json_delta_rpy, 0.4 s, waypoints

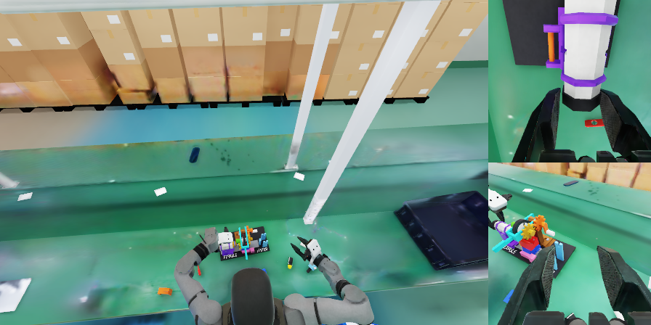R 259 -218 229, 79 56 -25, 58 -82 -1, 40. L 312 146 82, 1 -5 -100, -99 -14 0, 36. Camera -47 25 1129, 66 -4 -75, -7 -100 -1

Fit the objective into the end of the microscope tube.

{"right": {"position": {"x": -0.4, "y": 0.2, "z": 0.2}, "rotation": {"roll": -0.4, "pitch": 0.0, "yaw": 0.3}, "grip": 0.49}, "left": {"position": {"x": -0.7, "y": -0.6, "z": -0.9}, "rotation": {"roll": -0.1, "pitch": -0.1, "yaw": 0.1}, "grip": 0.62}}
